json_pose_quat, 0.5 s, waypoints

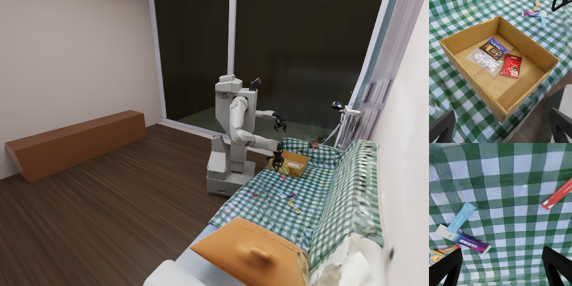R 421 -338 171, 18 -5 -98, 39 92 3, 78. L 427 193 323, 34 -75 -57, -88 -46 9, 89. Base. Camera 312 -1976 1154, -26 86 -43, 96 29 0
{"right": {"position": [0.421, -0.338, 0.171], "rotation": [0.095, 0.202, 0.975, -0.004], "gripper": 0.078}, "left": {"position": [0.427, 0.193, 0.323], "rotation": [0.274, 0.769, -0.439, 0.375], "gripper": 0.089}, "base": [0.000, 0.000, 0.000]}

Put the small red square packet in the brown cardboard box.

{"right": {"position": [0.305, -0.481, 0.147], "rotation": [0.107, 0.217, 0.970, -0.009], "gripper": 0.080}, "left": {"rotation": [0.275, 0.769, -0.438, 0.375]}, "base": [0.000, 0.000, 0.001]}
